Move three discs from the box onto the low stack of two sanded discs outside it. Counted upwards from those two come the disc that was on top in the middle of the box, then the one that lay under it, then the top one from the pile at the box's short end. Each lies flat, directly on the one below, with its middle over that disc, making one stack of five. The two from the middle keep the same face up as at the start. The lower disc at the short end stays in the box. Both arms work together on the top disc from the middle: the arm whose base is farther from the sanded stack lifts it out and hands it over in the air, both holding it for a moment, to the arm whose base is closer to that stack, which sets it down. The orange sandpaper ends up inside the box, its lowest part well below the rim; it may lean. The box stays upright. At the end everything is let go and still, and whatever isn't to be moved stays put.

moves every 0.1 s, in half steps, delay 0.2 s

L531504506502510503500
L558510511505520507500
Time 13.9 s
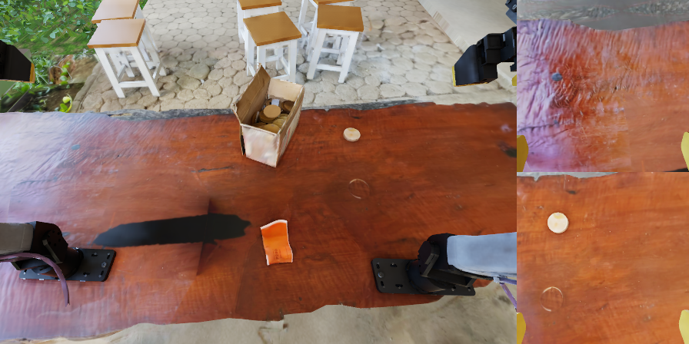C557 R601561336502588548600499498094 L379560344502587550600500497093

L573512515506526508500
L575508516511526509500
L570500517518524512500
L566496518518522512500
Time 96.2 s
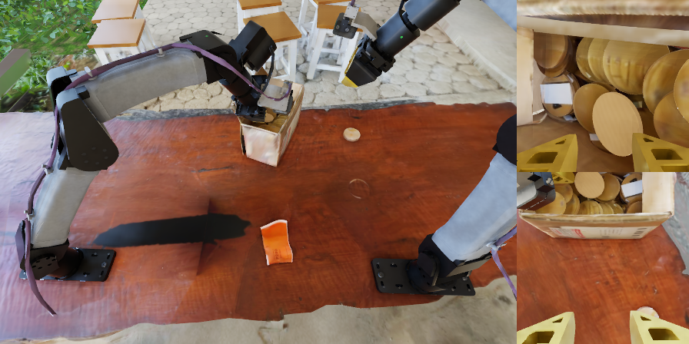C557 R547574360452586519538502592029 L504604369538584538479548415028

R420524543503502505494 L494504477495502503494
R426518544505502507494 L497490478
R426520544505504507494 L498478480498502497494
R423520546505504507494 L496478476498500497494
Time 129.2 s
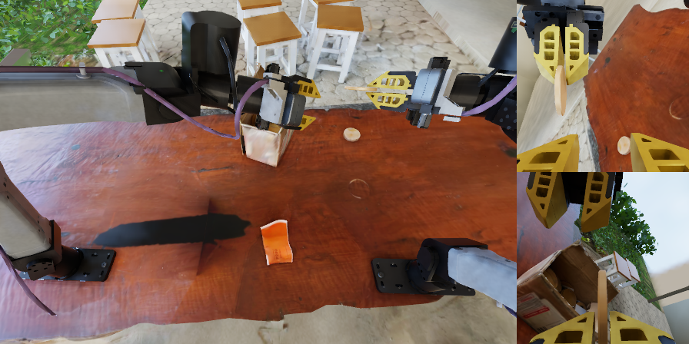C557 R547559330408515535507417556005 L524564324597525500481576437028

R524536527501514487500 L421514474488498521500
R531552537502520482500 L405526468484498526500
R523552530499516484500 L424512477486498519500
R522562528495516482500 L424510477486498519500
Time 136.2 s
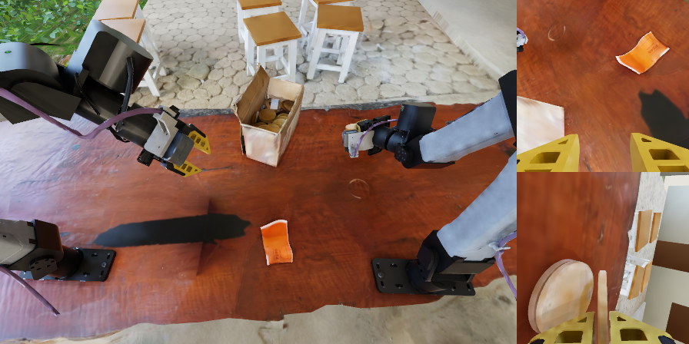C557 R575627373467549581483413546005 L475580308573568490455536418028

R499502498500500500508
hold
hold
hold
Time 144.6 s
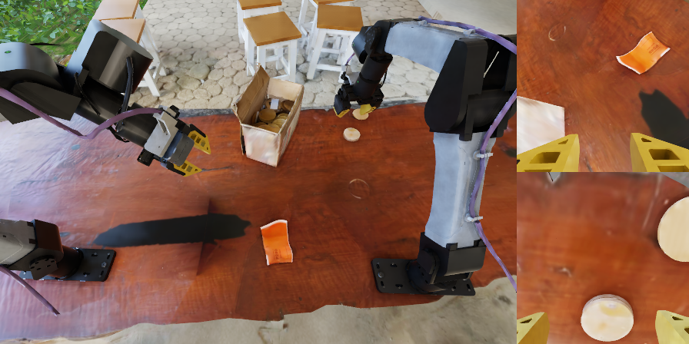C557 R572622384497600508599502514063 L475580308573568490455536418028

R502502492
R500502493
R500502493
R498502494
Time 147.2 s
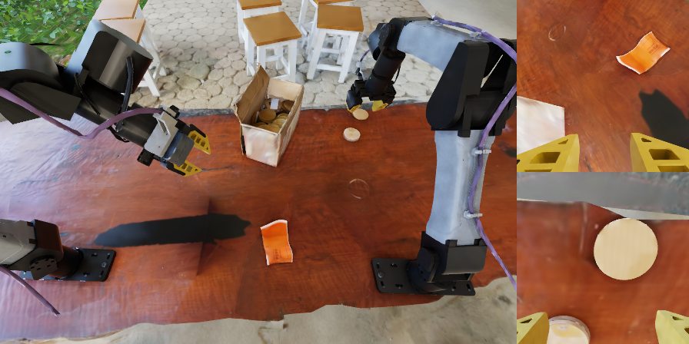C557 R583623390500599511600499506063 L475580308573568490455536418028

R511528536508500502500
R508530536506498501500
R508530533506500501500
R509530535506500501500
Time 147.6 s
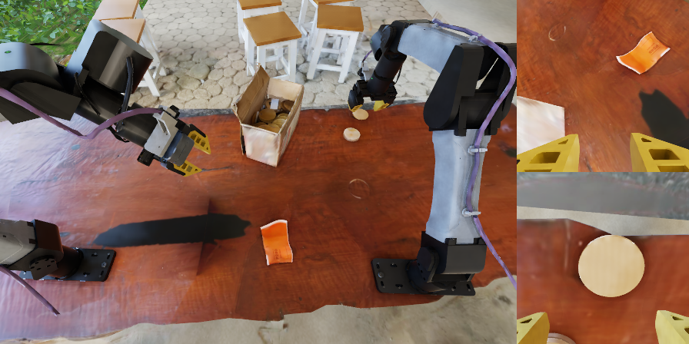C557 R586626392500599512600499505063 L475580308573568490455536418028

R512530531
R510522532507500503500
R508518529508498502500
R505514528508498502500
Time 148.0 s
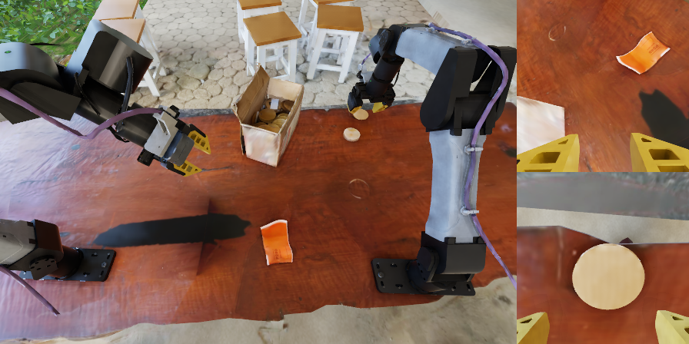C557 R586628393500599511600499504063 L475580308573568490455536418028

R502512528508498502500
R503512525507498503500
R503512525507498503500
R502512523506498501500
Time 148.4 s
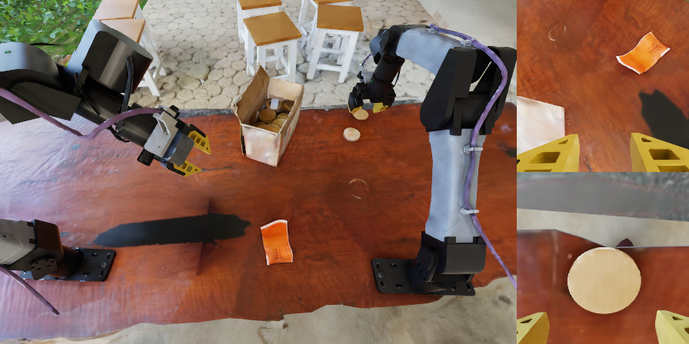C557 R587629394500599512600499504063 L475580308573568490455536418028

R501508516
R500502510
R498498504
hold
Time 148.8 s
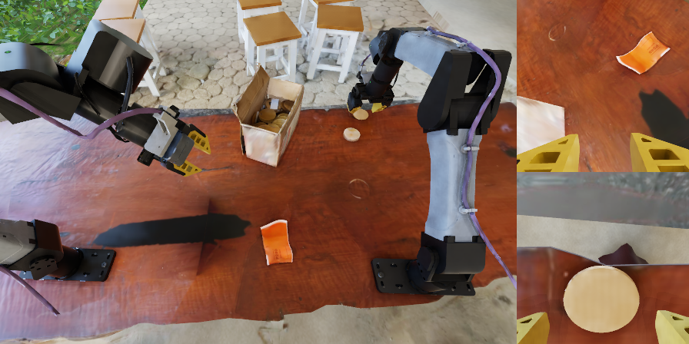C557 R587631396500599514600500505063 L475580308573568490455536418028

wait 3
R500504500
R500510500
R500516500
R499522498
R499528496497500499496
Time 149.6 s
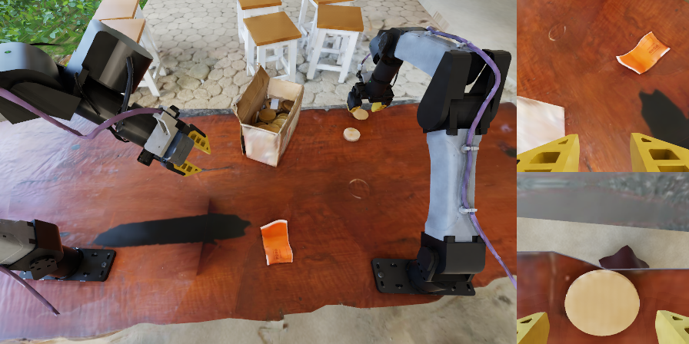C557 R587631397500599515600500505063 L475580308573568490455536418028

R499534491
R499530488493502500500
R499528488493502500500
R499524488493500500500
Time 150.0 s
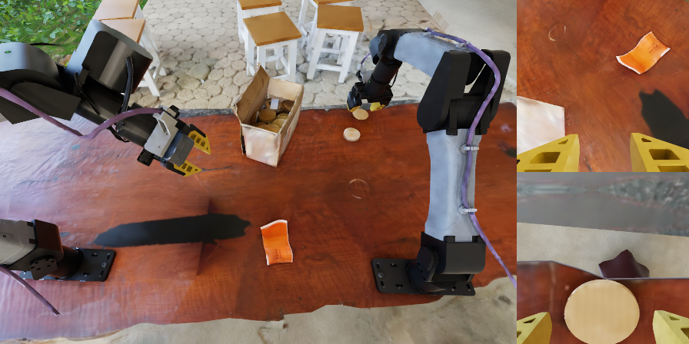C557 R587631399500599517600500505060 L475580308573568490455536418028

R499520488493500500500
R499516488
R499514488
R500510490
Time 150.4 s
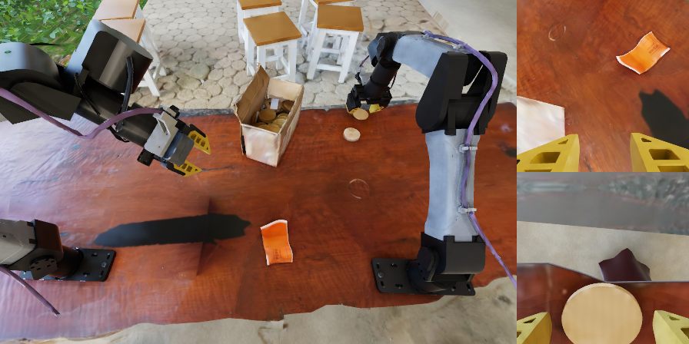C557 R587633398500599516600500505060 L475580308573568490455536418028

R499510491
R499510491
R499508491
R499504491
R500502493
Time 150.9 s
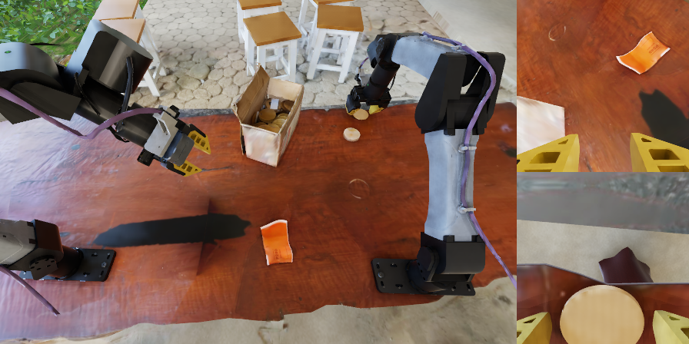C557 R587634398500599515600500505060 L475580308573568490455536418028

R499500496
hold
R501500497500502500495
R501500497500502500495
R502500499500500500493
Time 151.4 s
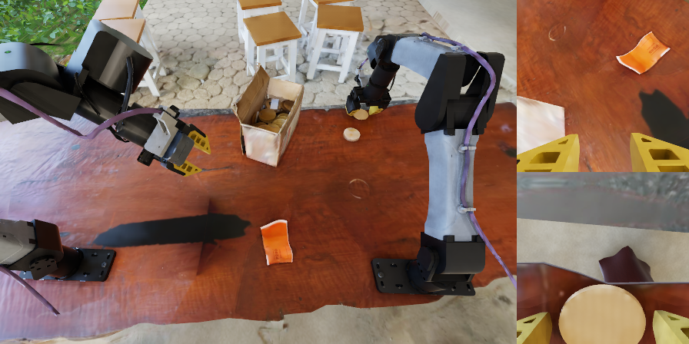C557 R587635398499599514600500505059 L475580308573568490455536418028

R502500499499500498493
R501500497500500500493
R502500499502502499493
R502500499502502499495
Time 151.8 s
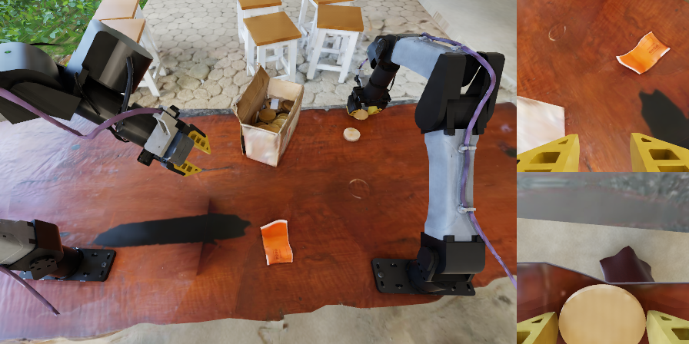C557 R587635398499599514600500505052 L475580308573568490455536418028

R501500497499500498495
R501500497499500498506
hold
hold
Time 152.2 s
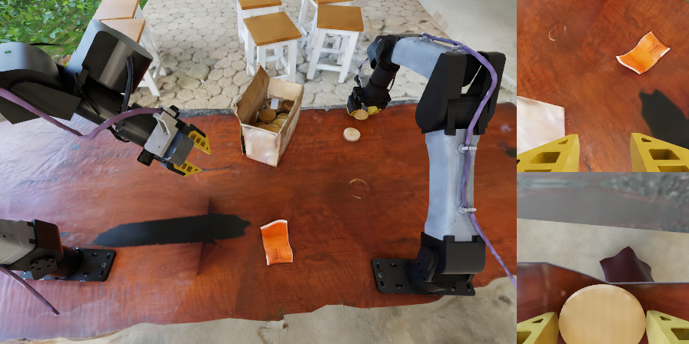C557 R587635398499599514600500505051 L475580308573568490455536418028

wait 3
R501480497
R499462496
R489446474
R477432453
R469426434
R458416432509500499500
R458416461517500500500
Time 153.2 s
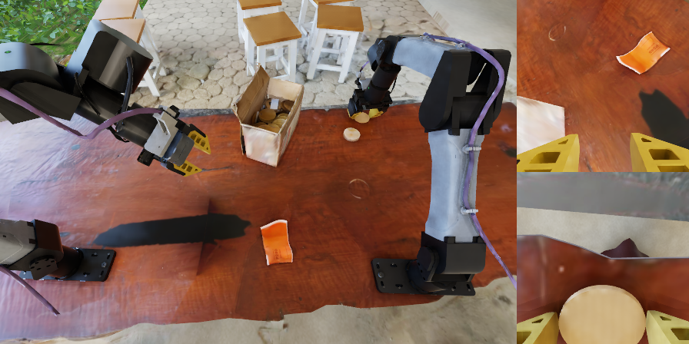C557 R587634391499600509600501504051 L475580308573568490455536418028

R462418477522500500500
R469428490524502500500
R473438485522502500500
R475440493522502500500
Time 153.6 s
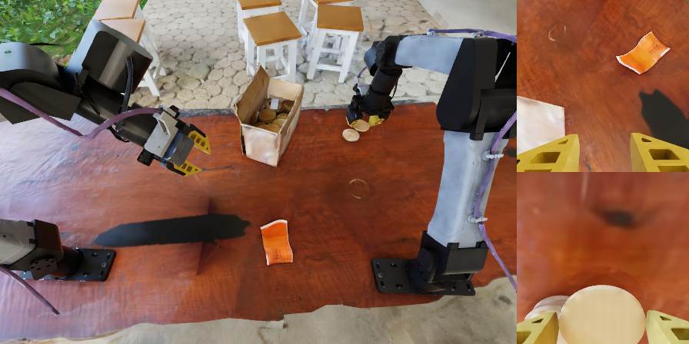C557 R581630378499600504600501505051 L475580308573568490455536418028

R477444502523502498500
R481448508523502498500
R484452509523502498500
R485452513522502500500
